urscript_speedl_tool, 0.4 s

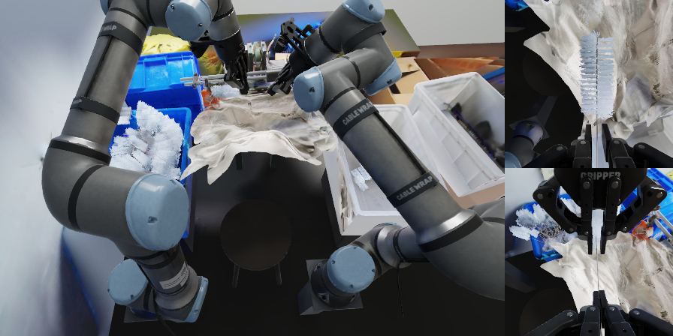R 52 525 610, -55 82 17, 29 -1 96, 4. L -28 538 634, 25 97 -7, 30 -1 96, 15. Camera 994, -1 83 55, 100 1 0

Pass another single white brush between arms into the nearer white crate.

speedl(in_tool([-0.001, 0.000, 0.000, 0.00, 0.00, 0.00]), a=5) # right
rq_move(254) # right
speedl(in_tool([-0.001, 0.000, -0.030, 0.00, 0.00, 0.00]), a=5) # left
rq_move(211) # left
